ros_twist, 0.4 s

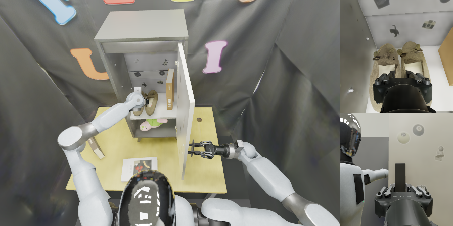R 290 -144 525, 0 99 17, 100 0 0, 30. L 732 147 390, 67 -1 -74, -1 -100 0, 31. Camera -71 -62 1250, 63 2 -78, 0 -100 -2

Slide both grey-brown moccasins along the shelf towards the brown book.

right_twist: {linear: {x: 0.000, y: 0.000, z: 0.000}, angular: {x: 0.00, y: 0.00, z: 0.00}}
right_gripper: {position: 0.000}
left_twist: {linear: {x: -0.001, y: -0.040, z: 0.000}, angular: {x: 0.00, y: 0.00, z: 0.01}}
left_gripper: {position: 0.027}
